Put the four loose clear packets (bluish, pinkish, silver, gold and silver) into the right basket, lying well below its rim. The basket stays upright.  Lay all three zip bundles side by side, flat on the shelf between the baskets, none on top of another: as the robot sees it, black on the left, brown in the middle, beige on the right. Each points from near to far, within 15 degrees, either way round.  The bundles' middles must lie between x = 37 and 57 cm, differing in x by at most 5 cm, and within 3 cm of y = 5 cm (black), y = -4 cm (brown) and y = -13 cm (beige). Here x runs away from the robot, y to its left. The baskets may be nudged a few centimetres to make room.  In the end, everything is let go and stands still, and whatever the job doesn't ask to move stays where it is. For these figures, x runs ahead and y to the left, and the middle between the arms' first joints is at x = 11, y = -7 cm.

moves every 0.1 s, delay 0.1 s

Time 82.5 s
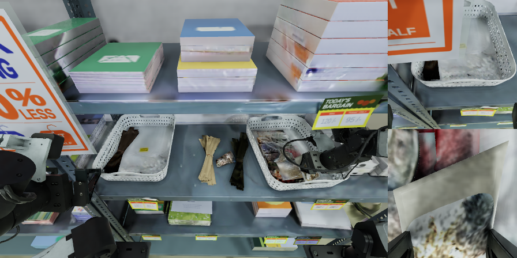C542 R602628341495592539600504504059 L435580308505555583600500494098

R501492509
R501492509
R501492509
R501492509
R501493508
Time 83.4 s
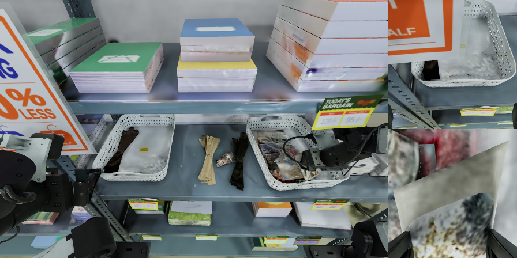C542 R602627343495591541600504504059 L435580308505555583600500494098

hold
R501498501500500501520
R500496501502500501520
R500496501502500500513
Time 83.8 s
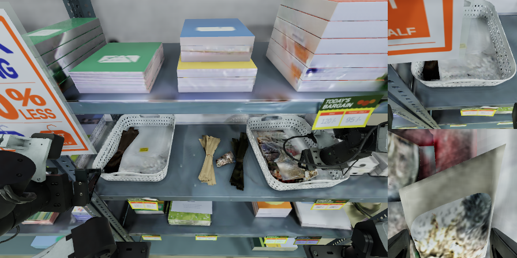C542 R602627344494591540600505503071 L435580308505555583600500494098

R500496501
R500496501
R500496501
R500496501
R500496501
R500496501
R500497501
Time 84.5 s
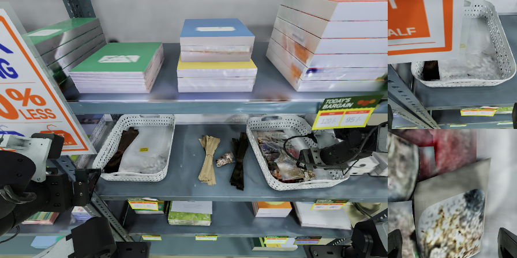C542 R602626344494591541600505503078 L435580308505555583600500494098

hold
hold
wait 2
R499489498501501500500 L509506510500500503500
R498477496502502499500 L519513519499499505500
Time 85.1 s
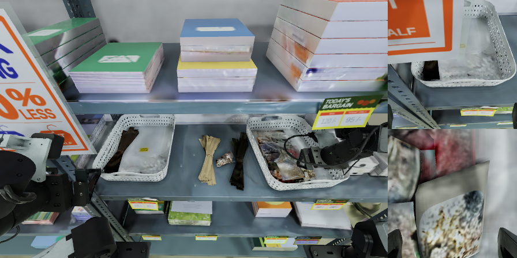C542 R602625344494591542600505503078 L436580308505555583600500494098

R499478496 L518512519499499505500
R498480500506502499500 L524513519499499506500
R498486501509503499500 L526514519501498506500
R497487501511504499500 L529520519500498508500
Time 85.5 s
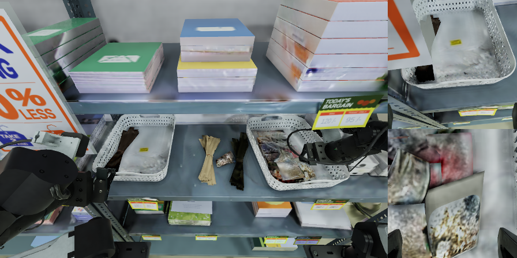C542 R602618345494587548600505503078 L442585312503559581599507491098

R497488502514505500500 L536519518500500510473
R498490504515506500500 L540516517500501510473
R500490505515506500500 L539513514500501509486
R500491497515506499521 L539510513501499508500
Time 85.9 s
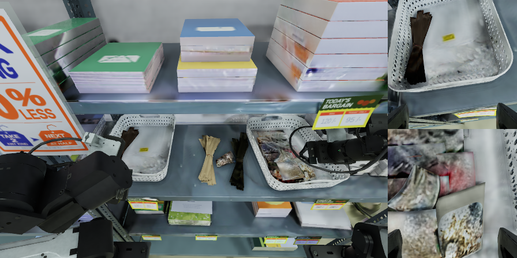C542 R600612344495580560600505502078 L453592317497563578597521487071

R500493488514507499521 L540506512502499508500
R501497487510506499511 L532503510502499506500
R503498481508507498500 L533500510503499507500
R506502473505508497500 L537495511503499507500
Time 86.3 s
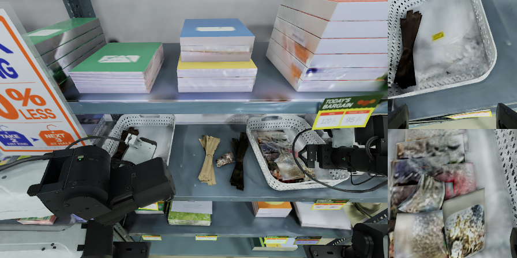C542 R598608341497570572600505500098 L464597319489564576593534485071

R505506474502507498500 L531492510504500505500
R506502470500508497500 L533495511503500509500
R507497467499509497500 L533496511503500511500
R506500469497508497500 L531493510503500509500
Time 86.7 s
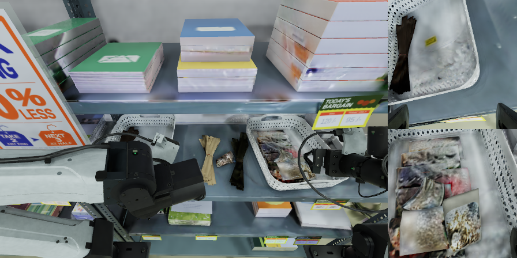C542 R598604334500563578600503497098 L474598322482564575589543485071

R509495467499508496500 L533496511503500512500
R511492466498508496500 L533497511503501514500
R510490470499507496500 L530495510503501513500
R514486471500508496500 L529498510502501516500
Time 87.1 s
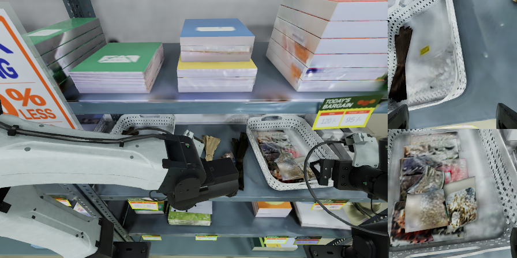C542 R597600324503560580600502496098 L486600325475562575584552484071

R517488470499508496500 L528498511502501518500
R518487470500508497500 L529498512502502518500
R520483471501507497500 L529500512502502520500
R520482471501507496500 L528500512502503521500
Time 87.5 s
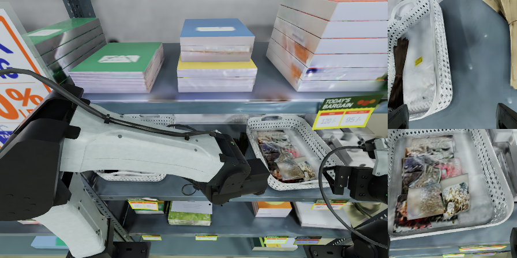C542 R599595316504558581600501494098 L498602329469559575578561484071

R518487479500506497500 L517497509502503518500
R513494488499505496500 L503496504501502515500
R509501495497504496500 L492492500501502513500
R507501498498503497500 L492492500501502511500
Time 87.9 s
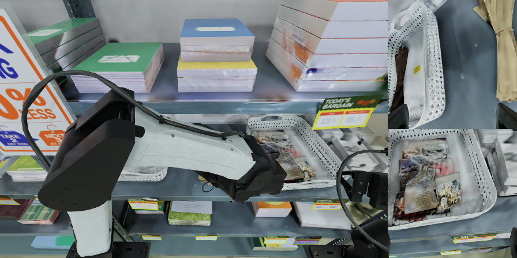C542 R602591310507557582600501491098 L506604331466556576573566484071

R506499500500503497500 L493493500501502510500
R506497501501503497500 L494494500501502510500
R505497501501503498500 L494495499500502509500
R503497501 L496497499500501507500
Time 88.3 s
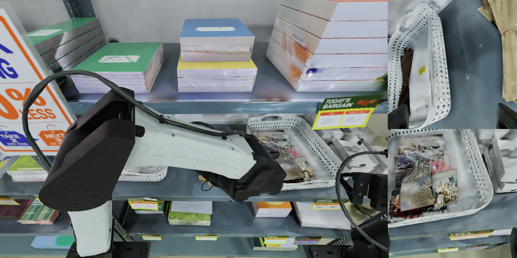C542 R603592309509558581599499490098 L505602332464553576570569485071

R502498501 L496498498499501505500
R501498501 L498499499499501503500
hold
R499499502
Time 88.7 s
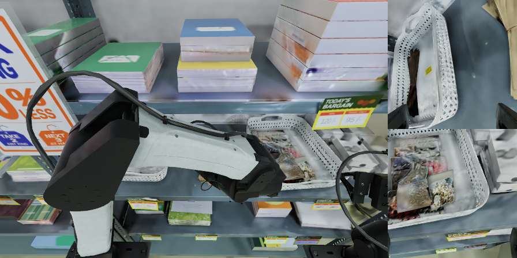C542 R603592309511558581599498488098 L504602332462552577566573484071

R499499502
R499499502
R499499502
R498499502
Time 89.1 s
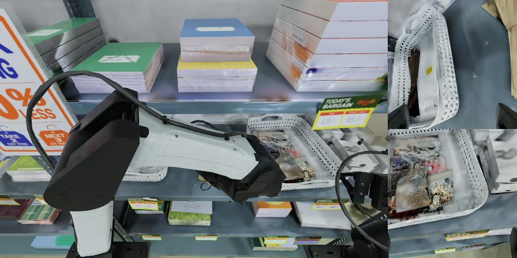C542 R604592309511558581599497488098 L503602332462552577566573483071

R499499501
R499499501
hold
hold
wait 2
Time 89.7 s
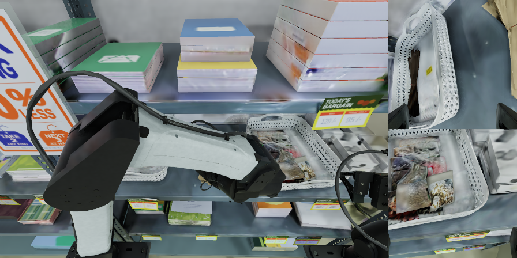C542 R604591309511557581599498488098 L503602332462552577566574483071

hold
L510503503502496499500
L521506507503493498500
L533510511505490496500
L535514513506489496500
L522510510505490497500
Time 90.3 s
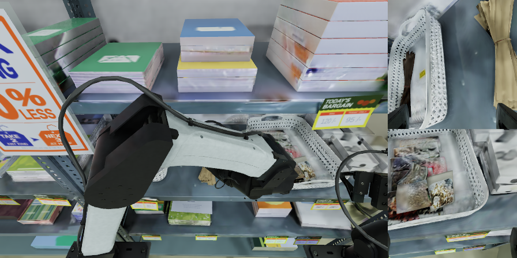C542 R604591309511557581599498488098 L513603334460551576569571488071

L521509512506490496500
L522509514507490495500
L521510513507491496500
L519513519508492497500
